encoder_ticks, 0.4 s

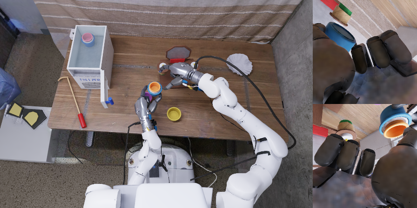R joints -9 -54 -47 -125 -4 -23 37, 551 4 304, -9 50 -86, -98 -18 0, 83, tips -61 -118 234, -63 -215 234, -22 -142 136, 2 -144 130, 17 -149 127. L joints 76 -1 26 -114 39 15 41, 529 55 217, 78 -56 -27, 58 81 -1, 59, tips -78 136 216, -80 209 217, -40 149 120, -16 154 117, 1 158 112. Camera 50 49 1221, 38 0 -93, 2 -100 1
1951,1439,1518,629,2007,1790,2471,83,-61,-118,234,-63,-215,234,-22,-142,136,2,-144,130,17,-149,127,2914,2034,2345,746,2488,2220,2512,59,-78,136,216,-80,209,217,-40,149,120,-16,154,117,1,158,112

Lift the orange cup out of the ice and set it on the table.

1951,1439,1518,629,2007,1790,2471,85,-61,-118,234,-63,-214,234,-22,-142,136,2,-144,130,17,-149,127,2889,2027,2363,780,2484,2223,2541,43,-78,136,216,-80,209,217,-40,149,120,-16,154,117,1,158,112
